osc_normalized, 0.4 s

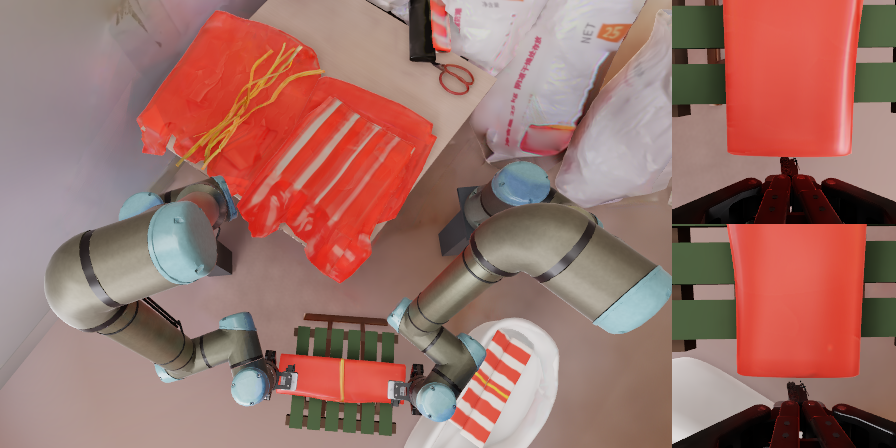R -461 -178 320, 0 -1 -100, 99 -17 0, 1. L -390 215 320, 1 0 -100, -98 18 0, 0. Camera -316 18 1514, 28 -2 -96, -9 -100 -1

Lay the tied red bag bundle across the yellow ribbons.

[0.009, 0.053, 0.008, 0.000, 0.000, 0.000, 0.96, -0.012, -0.054, 0.010, 0.000, 0.000, 0.000, 1.00]
